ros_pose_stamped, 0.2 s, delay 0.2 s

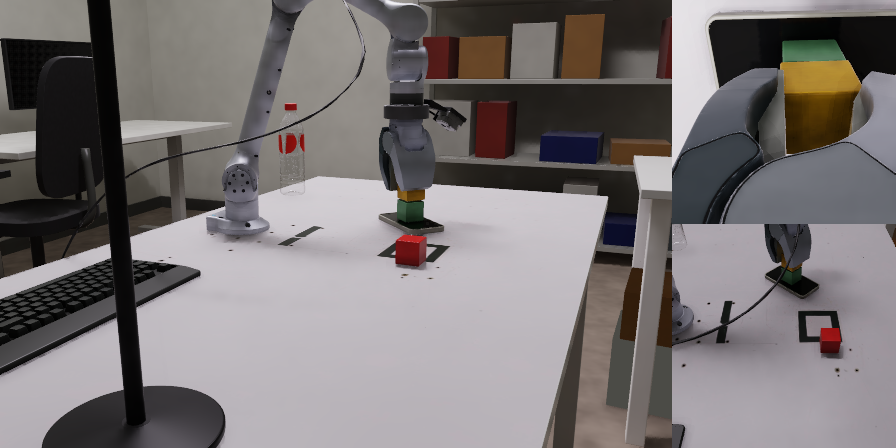R 291 147 82, 0 0 -100, 71 -70 0, 45. Camera 650 -1053 304, -38 89 -23, 92 39 -1
pose: {position: {x: 0.2906, y: 0.1471, z: 0.0824}, orientation: {x: -0.922, y: -0.387, z: -0.001, w: 0.001}}
gripper: {position: 0.0449}

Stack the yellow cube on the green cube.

pose: {position: {x: 0.2903, y: 0.1470, z: 0.0821}, orientation: {x: -0.922, y: -0.388, z: 0.000, w: 0.001}}
gripper: {position: 0.0567}
